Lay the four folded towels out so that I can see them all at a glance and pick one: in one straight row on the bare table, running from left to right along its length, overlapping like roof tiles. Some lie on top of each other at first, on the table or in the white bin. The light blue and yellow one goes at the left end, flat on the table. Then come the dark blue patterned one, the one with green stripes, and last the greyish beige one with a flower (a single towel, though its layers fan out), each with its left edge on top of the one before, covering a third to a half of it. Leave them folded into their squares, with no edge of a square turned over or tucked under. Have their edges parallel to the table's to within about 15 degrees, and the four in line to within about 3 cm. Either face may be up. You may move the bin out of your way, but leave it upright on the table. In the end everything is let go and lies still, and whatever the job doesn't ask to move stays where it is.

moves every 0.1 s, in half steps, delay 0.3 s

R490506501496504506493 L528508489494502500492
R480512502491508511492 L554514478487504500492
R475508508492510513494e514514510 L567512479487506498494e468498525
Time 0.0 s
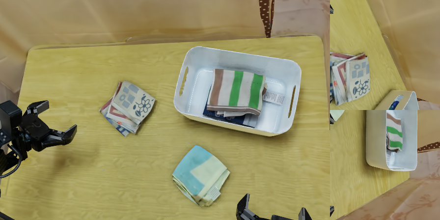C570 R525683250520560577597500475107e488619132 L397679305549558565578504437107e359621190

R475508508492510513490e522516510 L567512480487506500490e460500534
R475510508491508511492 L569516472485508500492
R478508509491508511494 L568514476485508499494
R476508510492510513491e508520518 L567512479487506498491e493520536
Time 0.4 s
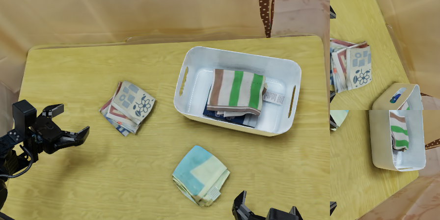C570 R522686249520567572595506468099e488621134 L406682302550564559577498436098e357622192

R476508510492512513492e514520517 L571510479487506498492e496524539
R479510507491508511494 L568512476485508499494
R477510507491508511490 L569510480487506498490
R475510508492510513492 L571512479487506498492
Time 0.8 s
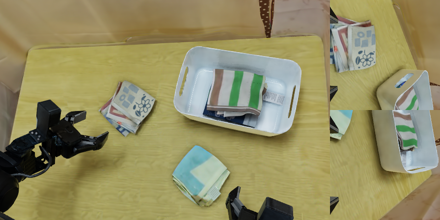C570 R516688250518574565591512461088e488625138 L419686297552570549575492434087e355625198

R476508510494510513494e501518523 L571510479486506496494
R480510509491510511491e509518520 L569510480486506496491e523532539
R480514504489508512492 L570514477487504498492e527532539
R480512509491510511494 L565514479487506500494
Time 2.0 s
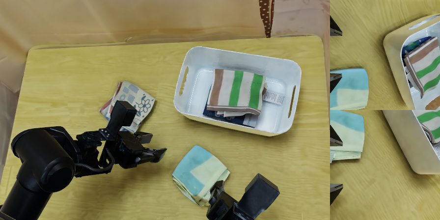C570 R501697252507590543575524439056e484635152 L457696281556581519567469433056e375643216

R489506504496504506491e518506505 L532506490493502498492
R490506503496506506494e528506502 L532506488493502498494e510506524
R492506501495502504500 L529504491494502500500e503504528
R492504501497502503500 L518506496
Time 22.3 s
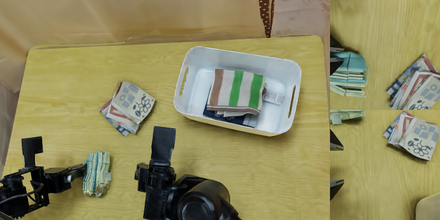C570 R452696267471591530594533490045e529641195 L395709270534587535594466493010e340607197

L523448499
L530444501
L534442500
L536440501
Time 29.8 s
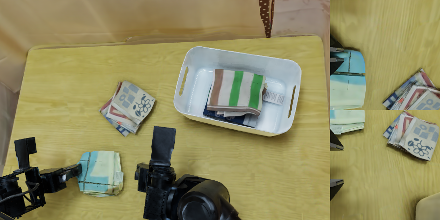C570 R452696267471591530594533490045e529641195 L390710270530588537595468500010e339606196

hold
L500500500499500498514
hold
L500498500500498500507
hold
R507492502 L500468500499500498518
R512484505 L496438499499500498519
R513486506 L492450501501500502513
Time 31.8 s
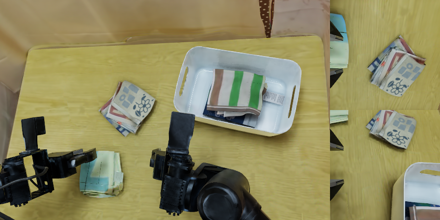C570 R465688275476590537594530487045e535638197 L408693279531588537595469495043e339611202

R530486520504504499500 L556480524502504499500
R538482526505506496500 L571474532503506497500
R524488515 L547482521503504497500
R524488515504502499500 L547482521503504497500
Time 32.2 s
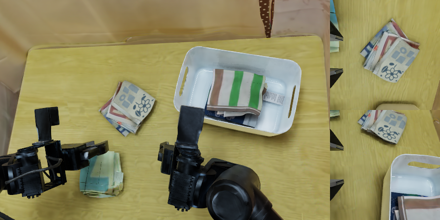C570 R470686279478589540595529486045e538636197 L418689283531587538595470492043e343620208

R532486521504504499500 L556482524
R540484527505504496500 L571474532503506497500
R524490515 L547482521503504497500
R524492517503502497500 L547484521504504499500
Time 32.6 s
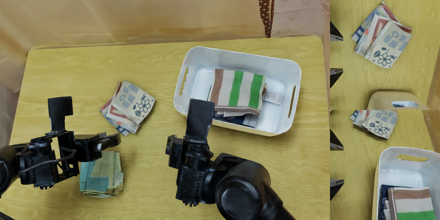C570 R476683282481588543595528484045e541635197 L428685288532587538595470489043e348627215

R532488521504504499500 L556484524
R542486526504506499500 L573476531501506497500
R528492516e502498499 L547482521501506497500
R529494518503502497500e503498501 L545486523
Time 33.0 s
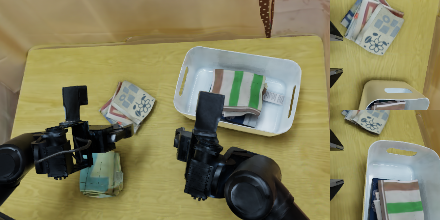C570 R481680286483587546595527484045e543633198 L438682293533586539594470487043e355635222

R537496524503504497500 L557490528502504499500
R547496529 L572486534503506497500
R555496533502504499500 L570490536
R558498536502506499500 L569494537501504497500
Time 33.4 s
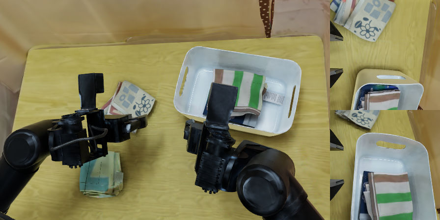C570 R488678290485586548595526482045e545632199 L448680298534586539594470484043e363640230

R562500535501506497500 L569496537502506499500
R559502533 L567498539
R562504535499504498500 L567498539500504500500e542500566
R564504536 L565500540e537494570
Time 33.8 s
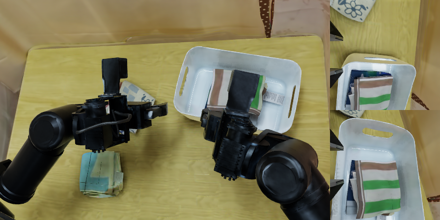C570 R498678297487586549594526480045e548629201 L461679305536585538593469481043e375645240

R541500523 L538500528
R542502524502504499500e501496510 L542500524502504499500
R550506530500504500500e500494515 L556504530
R557504532 L562500535502504499500e539486557
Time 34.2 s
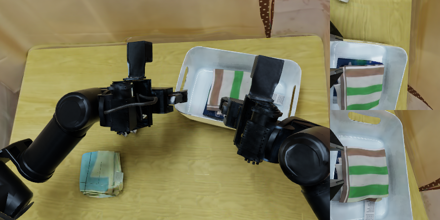C570 R509679303488586549594526478045e550626204 L473679312536585537593469479043e384645252

R538500526 L543498524e518484549
R530508520 L530506520
R524516517500502500500 L528516514
R523516514 L526514515
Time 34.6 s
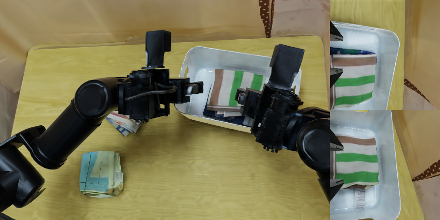C570 R518680308489586550594525476045e551624207 L483680318538585537592469477043e391644259

R516514512 L523510512e507488529
R513512508 L520508510e502486531
R511510507 L513508508
R508508506 L512506505
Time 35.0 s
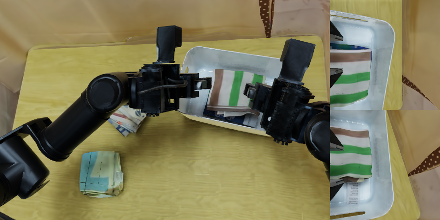C570 R523682311490586550593525475045e552623209 L488683321538585537592469477043e394642264

R508506506 L510504505
R506508504 L512504505500502500500
R508508504 L512504505e500490521
R506508504 L512502505e499488521
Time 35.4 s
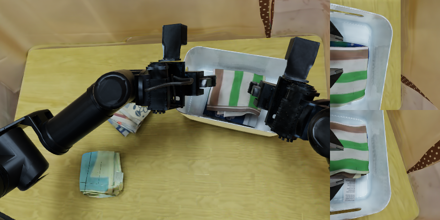C570 R525684313490586550593525475045e552623210 L490685322538585537592469477043e394640268

R503504503 L505502503
hold
hold
hold
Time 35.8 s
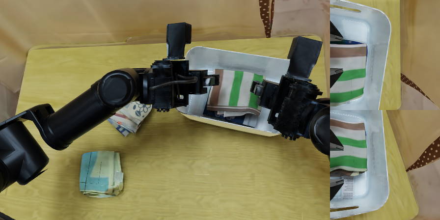C570 R527685314490586550593525475045e552623211 L492686323538585537592469476043e395639270

R497530503 L503526503
R496550508 L506548504
R495554504499502503500 L501552504501502502500
R494546502 L504540501
R496528499 L503522503
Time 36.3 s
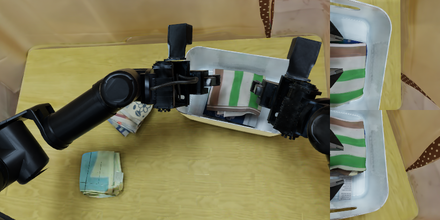C570 R527688315490586550594525475045e551623211 L492689324538585537592469476043e395639270

R495522497 L504518501e499494511
R498524501 L504518501e497494511
R499526496 L500520500
R497520497 L500516500
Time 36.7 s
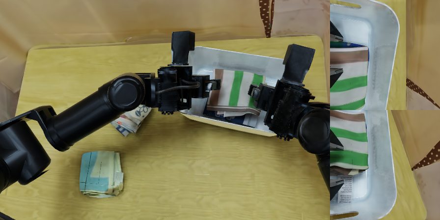C570 R526695316490586550593526475045e548625213 L493696324538585536592469475043e396639270

R499516498 L500514500
R497516499 L502512499
R499514498 L504510499
R497514499 L502510499e499494509
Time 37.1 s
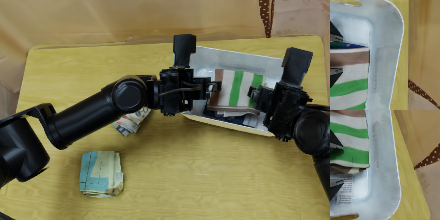C570 R526699316490586550593526475045e547626213 L493700325538585536592469475043e396638272

R499514498 L502510499e497494511
R497510497500500500460 L500506500500502500460
R499506496500500500460 L500502500500500500460
R499504496500500500469 L498502501500500500470
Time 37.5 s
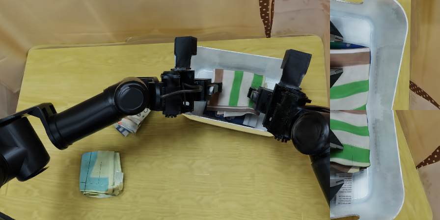C570 R526701316490586550593526475045e547626214 L493702324538585537592469475043e396638272

R497504497498500501488 L499504498500500500489
R495502497498500501492 L501502496500502500491
R495502497500500500492 L501502496500502500491
R497502499500500500492 L501502496500500500491
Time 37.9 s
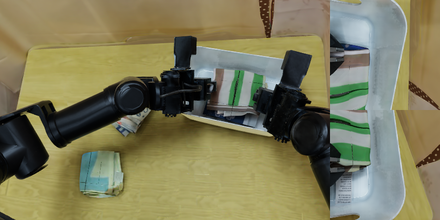C570 R526702316490586550593526474009e547626213 L493702325539585537592469475010e396637273

hold
hold
hold
hold
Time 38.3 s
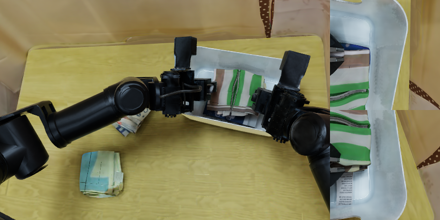C570 R526702316490586550593526474009e546626213 L493702325539585537592468475010e396637273

R496476501 L504476499
R492452502 L510450497499500503491
R494424506 L513422500
R501408508 L511408507
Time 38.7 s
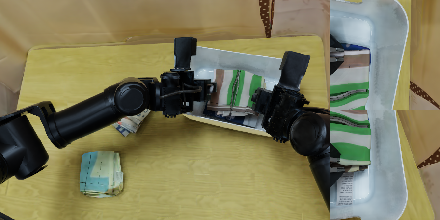C570 R525702315490586550593526474009e547626213 L493702324538585537592469475010e396637273

R503400510 L507402510
R505402509 L505402509
R499404498 L499402498
R494406487e507498489 L492406488
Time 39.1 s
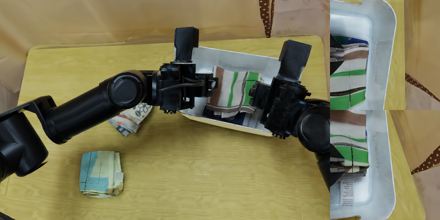C570 R523688315490587549593526474009e549624213 L494688323537586535592471475009e396636274

R498444492e500502494 L496444493
R498482501 L501480502
L499496503
L499496503
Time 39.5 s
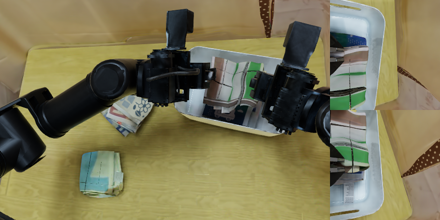C570 R522671313490586549593525474009e551622212 L494671321537585536592470475009e395635276

R501496502 L499496503
R501496502 L499496503
L499498503
hold
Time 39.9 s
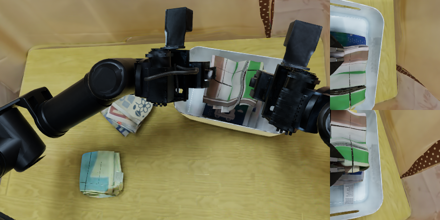C570 R522670313490586550593526474009e551623211 L494670321538585536592470475009e394635276

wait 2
R486496477500498500492 L486494475
R472494452 L471492448502498499492
R467496437500496500492 L464496434499496498492
R480500458 L478500457
R481500460498496501492 L476500459
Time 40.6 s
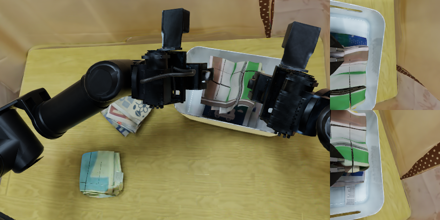C570 R520668311490586550593526475009e552623210 L492668318538585537592470475009e392636275

R475496449 L467496450503496501492
R467498437500496500492 L463500436500494500492
R478504457 L479502454e471502482
R480506456 L477506455e469500483
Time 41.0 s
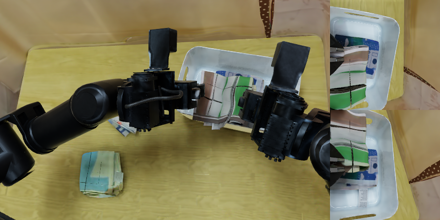C570 R515667301488586550594526477009e552625202 L486667308538585538592469477009e386639269

R475502447500498500492 L470502445501498502492
R465506436498494501492 L463506432501496502492
R480506458 L477506455
R480508458 L477508455
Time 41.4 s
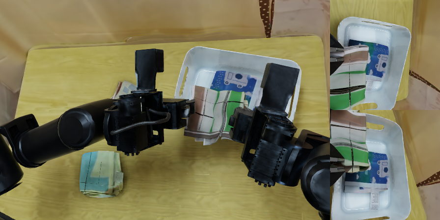C570 R509667292487585550594527479009e553625194 L480667299537585538593469479009e379640263

R475508449499498498492e490508457 L468508447500496500492
R465514436e488506451 L463512432
R466530441498496501492 L467530437498496501492
R473546448 L471546444
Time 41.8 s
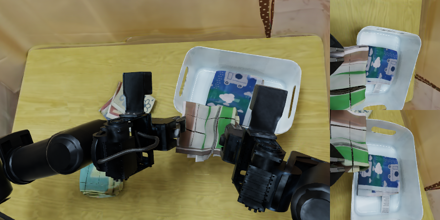C570 R504667283486586550595526481009e553626187 L475667289536584540593469481009e373641256

R477546455 L474548452497498499492
R479554462496496501492 L479554462
R484564469 L482564470
R486572469 L480572471498498501492e478494452
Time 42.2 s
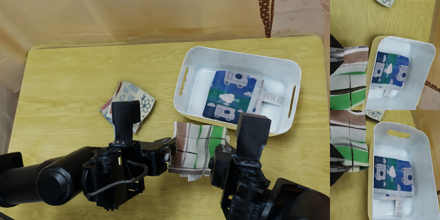C570 R498673273486586550595526483009e550627178 L469673278536584541593468483009e365640247

R489546478 L485548480e488498462
R489548478 L485548480
R489560480 L488556483499498498492
R486574469 L483572472
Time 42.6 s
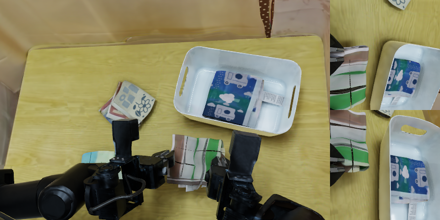C570 R496684268485586549595526484009e547628173 L466685273537584540593467484009e360639240

R489546478 L487546479
R494548483e481510485 L489548485
R498560488500498500492e477512486 L493560490
R499560484 L491560484498500501492e505502471
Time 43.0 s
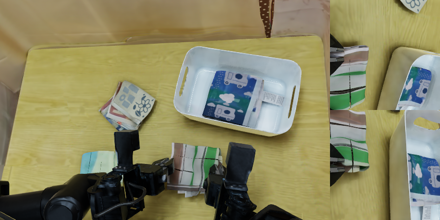C570 R494695264485586549595526484009e545629169 L463695269537584540593466485009e359638235

R500546487 L493544490e505502475
R504540494 L491540497
R505524496500500500514 L494524500500500500509
R499508496 L497508497
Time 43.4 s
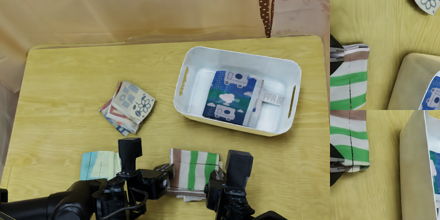C570 R494705262485586549595526485009e541631167 L462705267537584540593466485009e359638232

R497502497499500503505 L499502496500500500514
R497500497 L499502496500500500506
R501492497500498500507 L497490499500500500513
R503484497500498500509 L496478499500500500508
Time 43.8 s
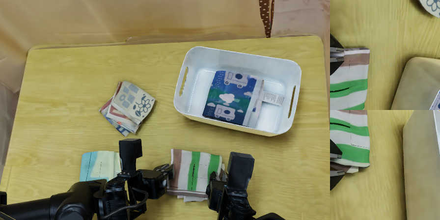C570 R495709262485586549595526484019e541631167 L461709267538584540593466485012e359638231

R511464496500500500525 L491454499500500500524
R516450497499500498520 L487436500500500500520
R513466500499500498512 L494458500500500500512
R504488501 L498486501
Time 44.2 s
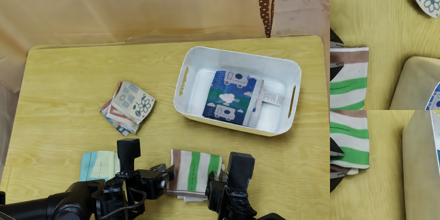C570 R494706261484586549595527485028e542630167 L460706267537584540593466485028e358638231

hold
hold
hold
hold
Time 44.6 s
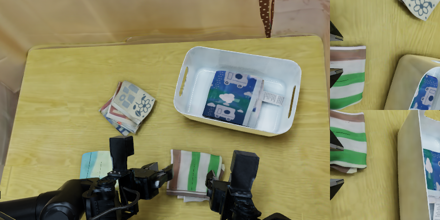C570 R496701261484586548595526484044e544628167 L459699267537584540593466485043e356637233

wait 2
R512460519497500499500 L513464521500502506500
R523420539493502498500 L526428542500504513500
R536404566497504497500 L547408569503506510500
R536412572499504496500 L549416573503506510500
R536440572501504496500 L548440577506506504500e566524548
R535464571501506497500 L547462575504506499500e560516542
R532476561 L535478564500502500500
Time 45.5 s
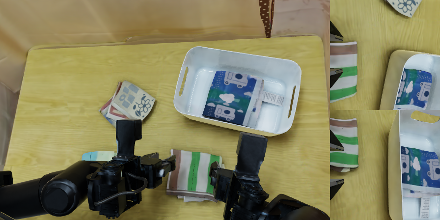C570 R500687267486589542595524481044e547629174 L463687274529589536595476482043e362640240

R532484561502506499500 L537484568503502501500
R535492562502506499500e494508546 L539490569502506499500
R532494561502506499500 L540492571502506499500
R520494542 L526494548
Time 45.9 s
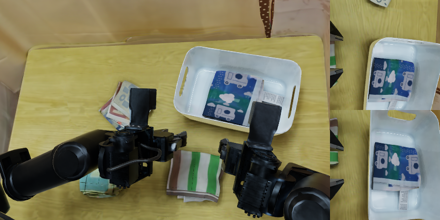C570 R507681279488590542595523478044e548630185 L471681287529589536595478478043e373643249

R520494542501504502500 L527494546501502497500
R527498550501506502500 L536496553501506497500
R532496561502508499500 L540492571502506499500
R519496540 L527492546
